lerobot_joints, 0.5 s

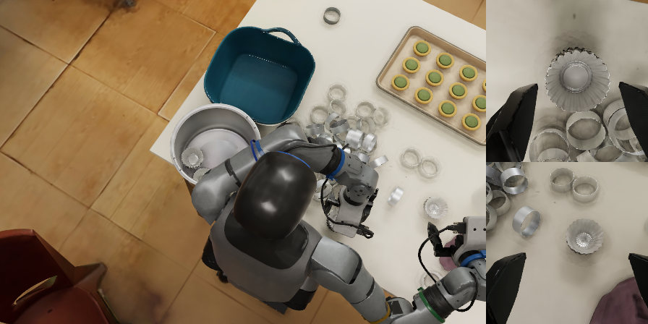R joints 5 -54 -49 -2 11 47 86, 220 -343 119, 67 41 -62, 47 -88 -7, 82. L joints -132 -6 -118 21 -59 -13 -59, 143 -126 65, -25 -1 -97, -12 99 2, 63. Camera -187 -41 1183, 29 15 -94, 47 -88 0
{"right_j1.pos": 5.3, "right_j2.pos": -54.2, "right_j3.pos": -48.8, "right_j4.pos": -2.2, "right_j5.pos": 11.3, "right_j6.pos": 46.6, "right_j7.pos": 86.2, "right_grip.pos": 100, "left_j1.pos": -132.1, "left_j2.pos": -6.3, "left_j3.pos": -118.3, "left_j4.pos": 20.8, "left_j5.pos": -58.6, "left_j6.pos": -13.5, "left_j7.pos": -59.4, "left_grip.pos": 78}

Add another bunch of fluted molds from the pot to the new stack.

{"right_j1.pos": 5.3, "right_j2.pos": -54.2, "right_j3.pos": -48.8, "right_j4.pos": -2.2, "right_j5.pos": 11.3, "right_j6.pos": 46.6, "right_j7.pos": 86.2, "right_grip.pos": 100, "left_j1.pos": -131.8, "left_j2.pos": 20.3, "left_j3.pos": -121.3, "left_j4.pos": 19.3, "left_j5.pos": -58.6, "left_j6.pos": -24.5, "left_j7.pos": -67.2, "left_grip.pos": 79}
